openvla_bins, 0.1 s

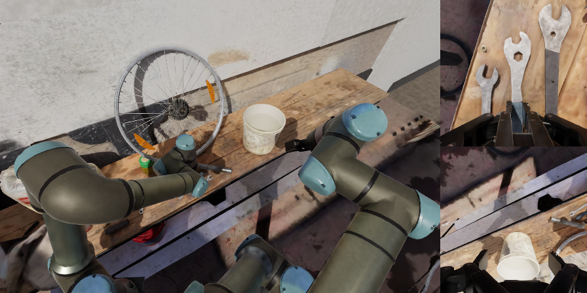R 277 9 722, -2 18 98, -100 4 -3, 87. L -143 180 1099, -2 64 77, -77 -50 40, 18. Camera 980, 1 -63 -77

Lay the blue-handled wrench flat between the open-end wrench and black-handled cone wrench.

128 128 128 128 128 128 254 128 128 128 128 128 128 9
